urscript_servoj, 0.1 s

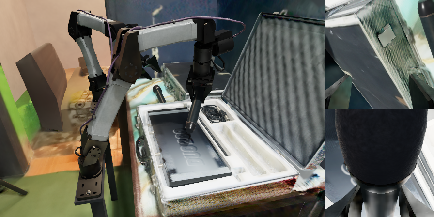R joints 13 119 125 -86 -14 -48, 390 -170 189, 11 28 -95, 89 -46 -3, 36. L joints -47 72 62 -43 -13 79, 275 88 197, 57 -28 -77, -65 42 -63, 58. Camera 123 -841 529, 18 86 -47, 98 -20 0
servoj([0.2236, 2.0708, 2.1804, -1.5009, -0.2519, -0.8387]) # right
rq_move(150) # right
servoj([-0.8189, 1.2519, 1.0899, -0.7526, -0.2289, 1.3717]) # left
rq_move(85) # left

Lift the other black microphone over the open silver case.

servoj([0.1581, 2.1686, 2.2250, -1.5493, -0.1535, -1.1346]) # right
rq_move(203) # right
servoj([-0.6693, 1.3656, 1.1590, -0.9007, -0.1086, 1.2641]) # left
rq_move(84) # left
